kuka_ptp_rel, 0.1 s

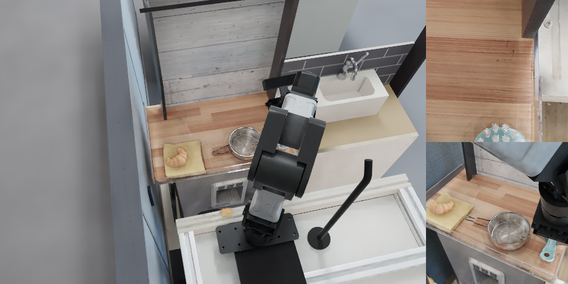R joints -32 83 43 -23 -16 -31, 258 -129 32, 51 1 -86, 5 -100 2, 16. Camera -252 167 903, 51 -11 -85, -19 -98 1

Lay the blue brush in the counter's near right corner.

PTP_REL {A1 -0.01, A2 0.17, A3 -0.01, A4 0.00, A5 0.01, A6 -0.02}
GRIP(0.0)
